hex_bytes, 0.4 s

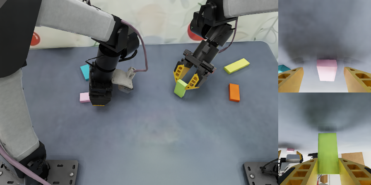R 138 475 356, -51 71 -48, 69 1 -72, 30. L -130 513 349, -33 94 -3, 15 2 -99, 63. Camera 537, 0 83 56, 100 -1 0

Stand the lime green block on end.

7FE7F87FC800800800FFF8137F581C80C8117FC584
